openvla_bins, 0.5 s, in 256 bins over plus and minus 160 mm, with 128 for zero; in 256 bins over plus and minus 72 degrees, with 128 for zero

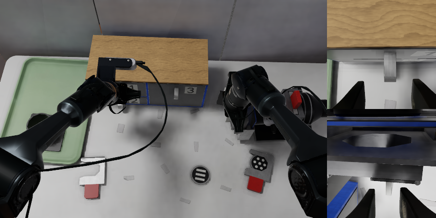R 188 2 921, 0 28 96, 4 96 -28, 21. L -140 -46 929, 2 -5 100, 100 4 -2, 40. Camera 956, 0 -45 -90

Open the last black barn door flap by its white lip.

128 129 130 128 128 128 57 128 128 128 128 128 128 101
